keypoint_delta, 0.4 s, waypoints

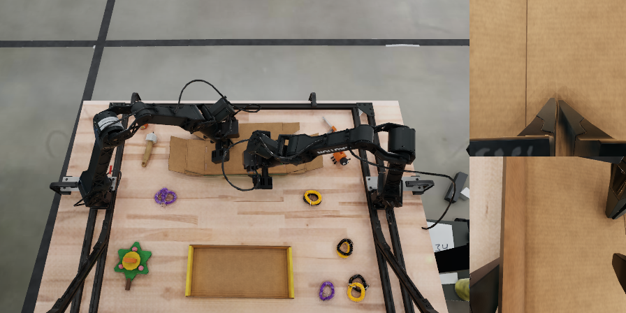R 42 989 420, -50 84 23, -1 -27 96, 80. L -27 1032 509, 48 87 1, 1 0 -100, 1. Camera 1047, -1 91 41, 100 1 0

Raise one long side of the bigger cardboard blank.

R507505511488486496488508467 L500502500498500494498501503
